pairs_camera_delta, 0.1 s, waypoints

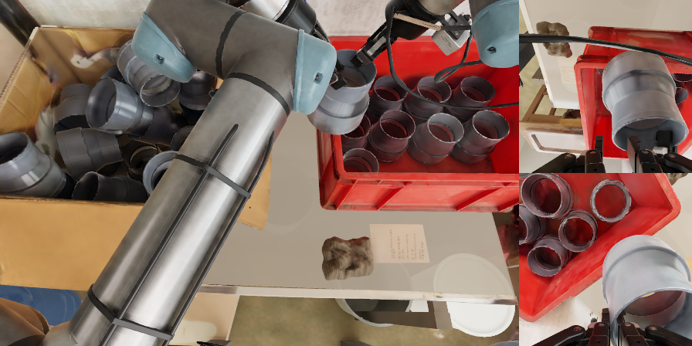R 198 -225 611, -30 20 93, -64 68 -36, 9. L 132 -169 533, 68 34 66, -1 -89 46, 29. Camera 890, -2 -40 -91

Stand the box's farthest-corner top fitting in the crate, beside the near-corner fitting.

R: position x=+37 y=+7 z=-6 rotation rx=+0.0 ry=-0.1 rz=+0.3 grip=-9 | L: position x=-90 y=+3 z=-58 rotation rx=+0.1 ry=-0.2 rz=-0.5 grip=+1
